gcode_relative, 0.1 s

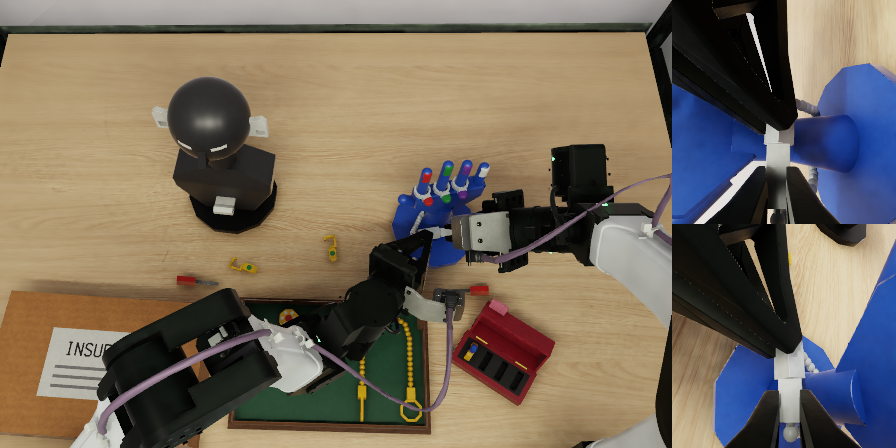R 338 -177 83, 25 75 -62, 88 10 47, 11. L 326 -133 76, 78 -60 -18, -26 -4 -97, 12. Camera 6 -1 871, 40 -1 -92, -1 -100 1

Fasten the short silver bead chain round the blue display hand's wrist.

T1 G91 G1 X0.0 Y0.0 Z0.0 A0.1 B0.1 C0.1 S0.0
T2 G91 G1 X0.0 Y0.0 Z0.0 A0.0 B0.0 C0.0 S0.0
